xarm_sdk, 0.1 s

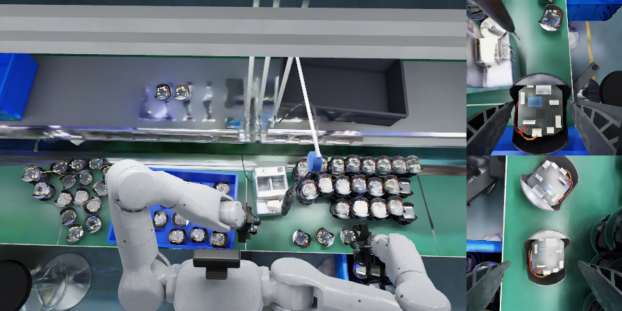R 148 -527 66, 20 15 -97, 98 7 21, 79. L 186 -92 165, -2 -35 -94, -100 2 1, 65. Camera 71 -45 1254, 35 2 -94, 2 -100 -1
right.set_servo_cartesian([148.2, -527.2, 66.3, 167.8, -7.6, 95.5])
right.set_gripper_position(815)
left.set_servo_cartesian([186.0, -92.4, 165.5, 179.4, -20.8, -91.0])
left.set_gripper_position(665)

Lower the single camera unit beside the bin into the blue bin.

right.set_gripper_position(819)
left.set_servo_cartesian([194.5, -75.8, 177.3, 179.9, -20.9, -91.1])
left.set_gripper_position(518)
